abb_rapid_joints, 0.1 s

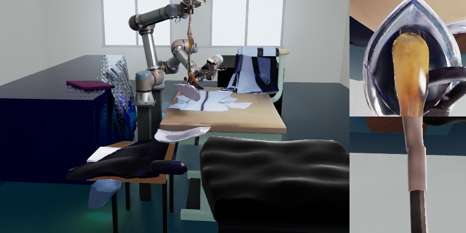R joints 58 -104 90 -139 -141 22, 365 -617 701, 6 -96 -27, 100 6 0, 12. L joints 32 -31 55 -170 -145 30, 410 -508 240, -44 -84 -31, 88 -47 2, 58. Camera 528 -3149 701, -10 96 -27, 99 10 0
T_ROB_R: MoveAbsJ [58.2,-103.5,89.7,-139.3,-141.5,22.3], vmax, fine, tool0;
T_ROB_R: g_MoveTo 12.1;
T_ROB_L: MoveAbsJ [31.9,-31.1,55.0,-170.2,-144.6,30.3], vmax, fine, tool0;
T_ROB_L: g_MoveTo 58.0;

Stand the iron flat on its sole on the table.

T_ROB_R: g_MoveTo 0.3;
T_ROB_L: MoveAbsJ [29.4,-26.5,49.3,-171.5,-142.8,27.3], vmax, fine, tool0;
T_ROB_L: g_MoveTo 58.6;
